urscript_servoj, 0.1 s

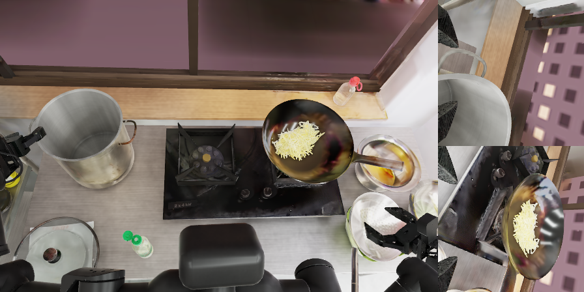R joints 18 -21 -67 -110 6 27 96, 269 -551 332, 71 39 -58, 49 -87 1, 95. L joints -19 61 11 -79 63 55 -2, 571 618 351, 79 7 -60, 20 -97 16, 74. Camera 0 37 1347, 46 -7 -89, -3 -100 7
servoj([0.3155, -0.3703, -1.1611, -1.9185, 0.1088, 0.4766, 1.6839]) # right
rq_move(0) # right
servoj([-0.3247, 1.0669, 0.2004, -1.3715, 1.1037, 0.9653, -0.0390]) # left
rq_move(55) # left

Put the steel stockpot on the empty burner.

servoj([-0.5615, 1.0504, 0.0085, -1.2131, 1.0544, 0.9709, -0.0938]) # left
rq_move(52) # left
